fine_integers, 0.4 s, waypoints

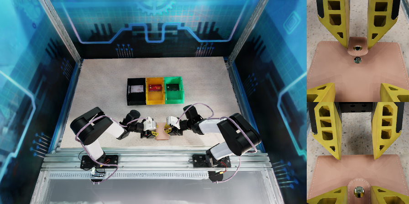R 173 -66 38, -1 87 -49, 100 1 -1, 20. L 171 -9 30, 2 -89 -45, -100 -3 0, 40. Camera -166 0 942, 50 1 -86, 0 -100 -1
17300,-6569,3825,-15709,-15792,-9034,1990,17079,-869,3017,15733,-15290,9612,4002

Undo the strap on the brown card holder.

17242,-6521,4105,-15481,-15522,-9013,1336,16981,-770,2680,15849,-15316,9410,3961
